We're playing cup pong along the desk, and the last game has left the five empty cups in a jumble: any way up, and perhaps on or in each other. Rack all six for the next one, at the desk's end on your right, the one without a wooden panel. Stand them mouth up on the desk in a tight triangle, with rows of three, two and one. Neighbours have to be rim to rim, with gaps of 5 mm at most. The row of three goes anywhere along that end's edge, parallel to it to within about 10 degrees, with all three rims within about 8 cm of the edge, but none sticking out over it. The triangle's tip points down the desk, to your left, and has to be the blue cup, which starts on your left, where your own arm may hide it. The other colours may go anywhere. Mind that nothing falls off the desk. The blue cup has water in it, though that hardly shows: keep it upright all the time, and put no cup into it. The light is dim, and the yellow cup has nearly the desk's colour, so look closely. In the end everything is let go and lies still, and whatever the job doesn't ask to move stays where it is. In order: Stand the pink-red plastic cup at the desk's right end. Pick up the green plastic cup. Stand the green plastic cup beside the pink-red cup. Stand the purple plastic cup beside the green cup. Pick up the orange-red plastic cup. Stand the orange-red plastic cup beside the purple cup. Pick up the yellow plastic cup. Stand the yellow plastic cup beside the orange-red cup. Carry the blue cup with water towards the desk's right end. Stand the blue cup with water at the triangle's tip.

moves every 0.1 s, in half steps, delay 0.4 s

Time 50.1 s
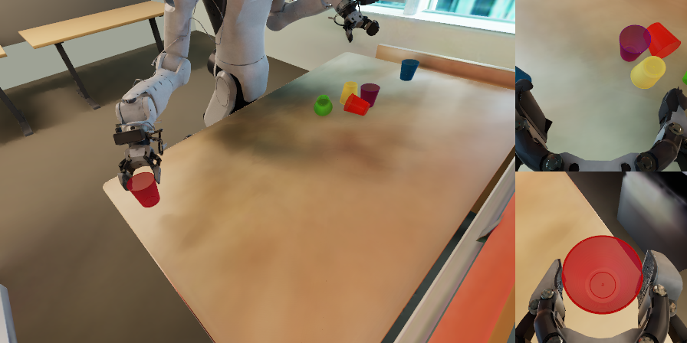C542 R411626380520542411402500479080e411598515 L607600555539558429412503453120e519589639

L470536465504514506500e503508486
L437568430509526509500e505514472
L402590402515538513500e506520458
L372596384516550514500e509522448
L356588381518556510500e510522444
L351578391517556506500e509518446
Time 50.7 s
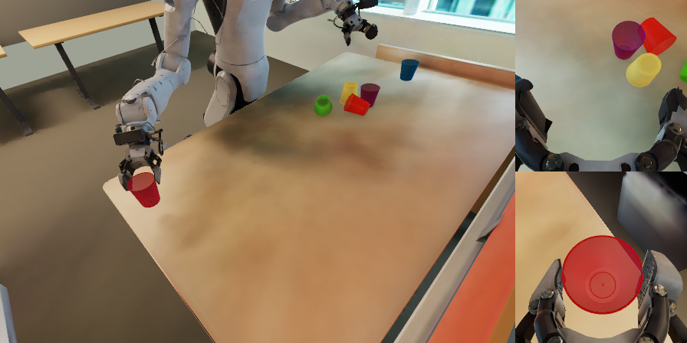C542 R411627380519542411402500479080e411598515 L603605551534561428409502459120e519590637

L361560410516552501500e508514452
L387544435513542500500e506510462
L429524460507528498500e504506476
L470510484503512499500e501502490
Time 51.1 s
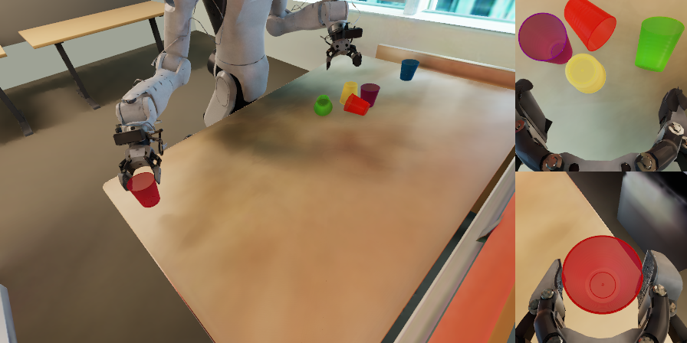C542 R411627380519542411402500479080e411598515 L574625527501573432400499497120e521594627

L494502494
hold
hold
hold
